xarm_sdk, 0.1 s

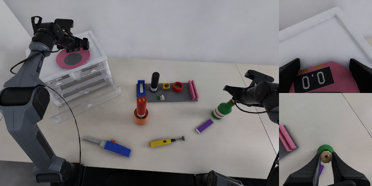R 327 -419 196, 43 -25 -86, -49 -87 1, 20. L 551 347 246, 61 3 -79, 4 -100 -1, 94. Camera 3 -2 709, 53 3 -85, 7 -100 1
right.set_servo_cartesian([326.9, -419.1, 196.5, 179.4, -30.2, -29.2])
right.set_gripper_position(169)
left.set_servo_cartesian([551.1, 346.9, 245.7, -179.5, -38.0, 2.2])
left.set_gripper_position(811)

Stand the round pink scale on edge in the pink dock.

right.set_servo_cartesian([325.6, -417.4, 194.6, 180.0, -29.7, -30.0])
right.set_gripper_position(0)
left.set_servo_cartesian([518.8, 344.4, 230.4, -179.8, -31.0, 2.4])
left.set_gripper_position(814)
